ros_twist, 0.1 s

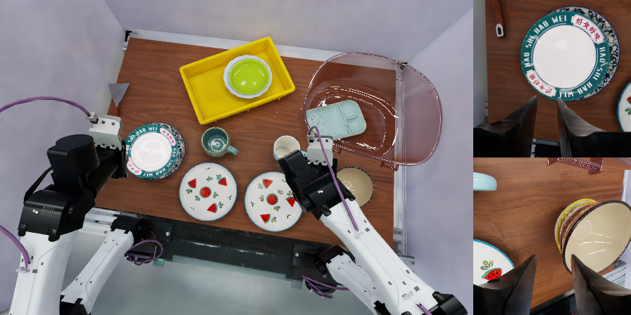R 240 -247 137, 50 -46 -74, -6 -86 50, 38. L 216 334 202, 66 16 -73, 3 -98 -19, 22. Camera 134 -12 794, 20 5 -98, 15 -99 -2

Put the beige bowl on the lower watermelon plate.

right_twist: {linear: {x: -0.005, y: 0.000, z: 0.000}, angular: {x: 0.00, y: 0.00, z: 0.00}}
right_gripper: {position: 0.037}
left_twist: {linear: {x: 0.012, y: 0.050, z: 0.012}, angular: {x: -0.13, y: -0.04, z: 0.19}}
left_gripper: {position: 0.022}
